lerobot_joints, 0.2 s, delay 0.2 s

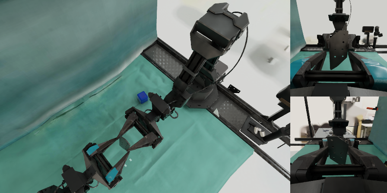R joints -1 11 58 -1 -79 -1, 1 -40 183, 0 98 18, 100 0 1, 46. L joints 0 22 45 0 -80 0, 5 -21 162, 1 -98 22, -100 -1 0, 55. Camera -119 -17 689, 34 -31 -89, -68 -74 0
{"right_j1.pos": -1.0, "right_j2.pos": 10.7, "right_j3.pos": 57.9, "right_j4.pos": -0.6, "right_j5.pos": -78.7, "right_j6.pos": -0.5, "right_grip.pos": 81, "left_j1.pos": -0.4, "left_j2.pos": 22.4, "left_j3.pos": 44.8, "left_j4.pos": 0.4, "left_j5.pos": -79.9, "left_j6.pos": -0.2, "left_grip.pos": 98}

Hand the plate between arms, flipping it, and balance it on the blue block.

{"right_j1.pos": -1.2, "right_j2.pos": 10.2, "right_j3.pos": 58.2, "right_j4.pos": -0.6, "right_j5.pos": -78.3, "right_j6.pos": -0.8, "right_grip.pos": 61, "left_j1.pos": -0.6, "left_j2.pos": 21.4, "left_j3.pos": 49.6, "left_j4.pos": 0.2, "left_j5.pos": -83.8, "left_j6.pos": 0.0, "left_grip.pos": 100}
